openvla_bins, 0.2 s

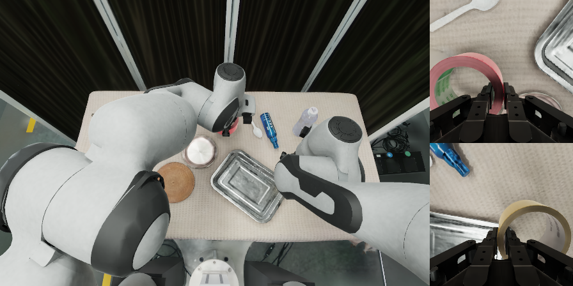R 263 91 781, -2 37 93, 89 43 -15, 10. L 40 -54 879, 0 38 92, -3 92 -38, 14. Camera 865, 0 -38 -92

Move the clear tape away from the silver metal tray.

145 123 140 128 128 128 1 130 129 137 128 128 128 0
